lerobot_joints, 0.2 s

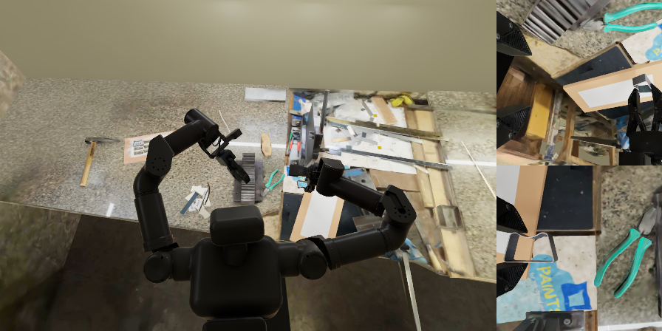R joints 56 -102 -48 -130 -28 55 46, 397 -334 93, 18 5 -98, 97 -20 17, 36. L joints 65 166 60 -66 117 74 -51, 373 -28 221, -53 -56 -64, -47 -43 77, 61. Camera -127 -50 1289, 48 0 -88, -3 -100 -2
{"right_j1.pos": 55.9, "right_j2.pos": -102.0, "right_j3.pos": -48.0, "right_j4.pos": -130.4, "right_j5.pos": -28.3, "right_j6.pos": 54.9, "right_j7.pos": 45.7, "right_grip.pos": 35, "left_j1.pos": 65.1, "left_j2.pos": 166.3, "left_j3.pos": 60.1, "left_j4.pos": -66.0, "left_j5.pos": 117.0, "left_j6.pos": 74.3, "left_j7.pos": -50.8, "left_grip.pos": 60}

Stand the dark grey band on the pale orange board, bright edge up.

{"right_j1.pos": 53.1, "right_j2.pos": -97.3, "right_j3.pos": -40.0, "right_j4.pos": -122.4, "right_j5.pos": -24.2, "right_j6.pos": 55.2, "right_j7.pos": 54.2, "right_grip.pos": 25, "left_j1.pos": 65.1, "left_j2.pos": 166.3, "left_j3.pos": 60.1, "left_j4.pos": -66.0, "left_j5.pos": 117.0, "left_j6.pos": 74.3, "left_j7.pos": -50.8, "left_grip.pos": 61}
